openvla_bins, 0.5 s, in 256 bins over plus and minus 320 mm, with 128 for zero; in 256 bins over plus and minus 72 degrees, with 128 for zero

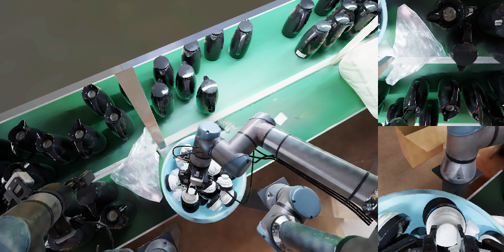R 11 261 795, -17 81 57, -97 -24 5, 30. L -345 164 580, -21 -7 98, -89 43 -16, 88. Camera 1016, 0 -34 -94

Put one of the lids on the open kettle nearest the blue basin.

126 115 100 128 123 135 1 130 128 129 127 138 128 255
